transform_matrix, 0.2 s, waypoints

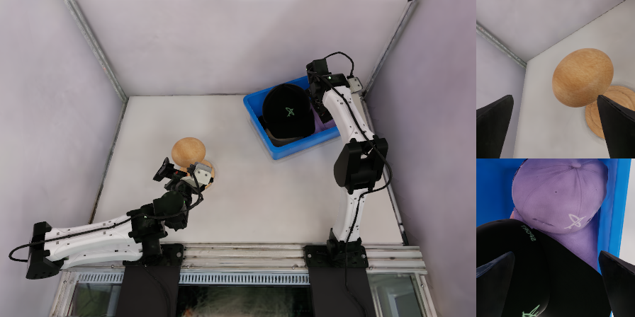R 491 -288 212, 48 -46 -75, -86 -42 -29, 88. L 212 185 273, 100 -2 -3, -4 -82 -57, 88. Camera -177 -7 965, 51 3 -86, 1 -100 -3
right matrix: 0.173 -0.861 0.477 0.491 -0.782 -0.415 -0.465 -0.288 0.599 -0.293 -0.746 0.212; gripper: 0.088
left matrix: 0.009 -0.037 0.999 0.212 -0.575 -0.818 -0.025 0.185 0.818 -0.575 -0.029 0.273; gripper: 0.088

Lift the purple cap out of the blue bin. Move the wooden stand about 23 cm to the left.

right matrix: 0.108 -0.914 0.391 0.500 -0.778 -0.323 -0.539 -0.310 0.619 -0.246 -0.746 0.200
left matrix: -0.021 -0.021 1.000 0.208 -0.743 -0.668 -0.030 0.168 0.669 -0.743 -0.002 0.264
